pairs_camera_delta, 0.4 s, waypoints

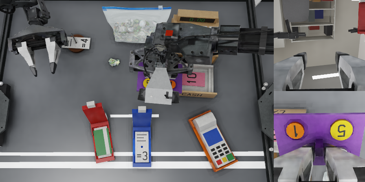R 63 -43 737, 5 28 96, -100 -6 7, 10. L -253 -55 743, 19 97 -12, 98 -18 6, 39. Camera 826, -1 -28 -96

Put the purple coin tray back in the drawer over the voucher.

R: position x=+103 y=-18 z=+26 rotation rx=-0.1 ry=+2.3 rz=-0.3 grip=-10 | L: position x=+0 y=+0 z=+0 rotation rx=+0.1 ry=+0.0 rz=+0.0 grip=+1
